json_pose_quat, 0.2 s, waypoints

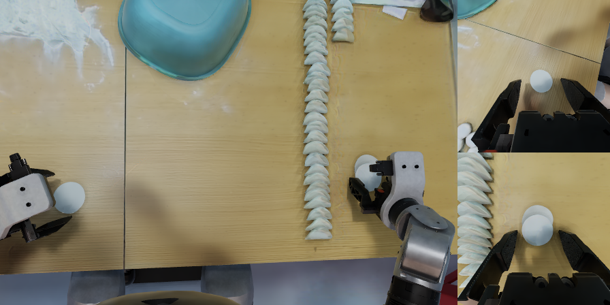R 184 -358 12, 50 0 -87, -1 -100 -1, 65. L 166 150 45, 23 -58 -78, -93 -37 0, 65. Camera 147 -3 703, 13 -15 -98, -3 -99 15
{"right": {"position": [0.184, -0.358, 0.012], "rotation": [0.002, -0.967, 0.004, -0.256], "gripper": 0.065}, "left": {"position": [0.166, 0.150, 0.045], "rotation": [0.187, 0.781, -0.529, 0.273], "gripper": 0.065}}

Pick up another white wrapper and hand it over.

{"right": {"position": [0.185, -0.358, 0.012], "gripper": 0.066}, "left": {"rotation": [0.188, 0.781, -0.529, 0.273], "gripper": 0.066}}
